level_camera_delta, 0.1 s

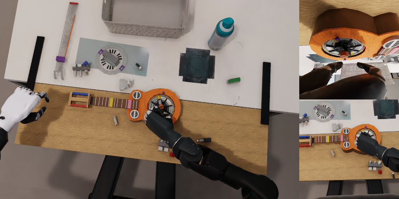R 32 947 157, 9 70 71, -99 -3 15, 28, tips -16 94 168, -16 146 178, -33 104 137, -39 104 115, -53 104 115. L -345 863 158, 52 85 -3, 45 -25 85, 21, tips 42 109 147, 41 159 145, 50 116 106, 63 116 91, 86 113 82. Camera 1038, 0 98 20, 100 0 0

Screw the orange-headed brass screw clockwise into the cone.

R512498501500484498505t500501500 L500500500500500500501t500500500i500500500l500500500
